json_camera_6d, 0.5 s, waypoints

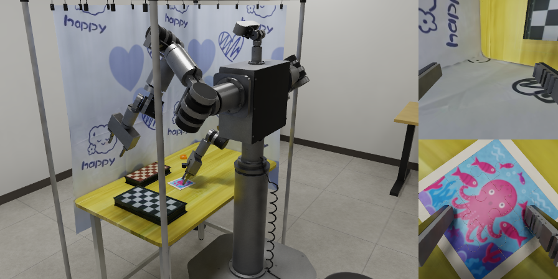R -136 217 1973, -49 84 24, -12 -34 93, 59. L -413 37 1626, -45 65 61, 66 70 -26, 78. Camera 901, 0 -94 -34
{"right": {"position": [-0.136, 0.217, 1.973], "rotation": [-0.862, -0.433, -0.264, -0.117, -0.337, 0.934], "gripper": 0.059}, "left": {"position": [-0.413, 0.037, 1.626], "rotation": [0.597, -0.289, 0.748, 0.663, 0.703, -0.258], "gripper": 0.078}}

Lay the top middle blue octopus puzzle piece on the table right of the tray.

{"right": {"position": [-0.124, 0.220, 1.976], "rotation": [-0.865, -0.425, -0.267, -0.125, -0.332, 0.935], "gripper": 0.058}, "left": {"position": [-0.413, 0.037, 1.626], "rotation": [0.597, -0.289, 0.749, 0.664, 0.702, -0.258], "gripper": 0.078}}
